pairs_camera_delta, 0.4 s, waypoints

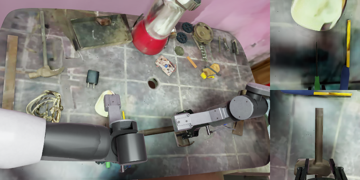R 152 127 728, -50 33 80, -17 -94 29, 48. L -85 218 660, -26 44 86, 95 -1 30, 24. Camera 703, 34 -33 -88

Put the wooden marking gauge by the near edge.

R: position x=-15 y=+14 z=+36 rotation rx=+0.0 ry=+0.2 rz=-0.1 grip=-17 | L: position x=-12 y=-59 z=-31 rotation rx=+11.6 ry=+0.3 rz=+3.4 grip=+1
